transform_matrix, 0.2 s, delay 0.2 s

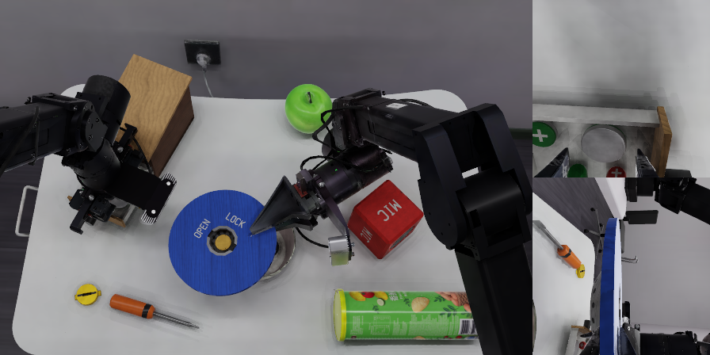R 289 -6 126, -51 85 -15, -4 14 99, 8. L 376 214 36, 6 -2 -100, -91 40 -6, 38. Camera 7 0 865, 43 -2 -90, 0 -100 2
right matrix: -0.858 -0.045 -0.512 0.289 -0.513 0.142 0.847 -0.006 0.035 0.989 -0.145 0.126; gripper: 0.008
left matrix: -0.401 -0.914 0.057 0.376 -0.916 0.401 -0.022 0.214 -0.003 -0.061 -0.998 0.036; gripper: 0.038

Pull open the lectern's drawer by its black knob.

right gripper: 0.000
left matrix: -0.408 -0.912 0.051 0.375 -0.913 0.408 -0.018 0.214 -0.004 -0.055 -0.999 0.024; gripper: 0.039
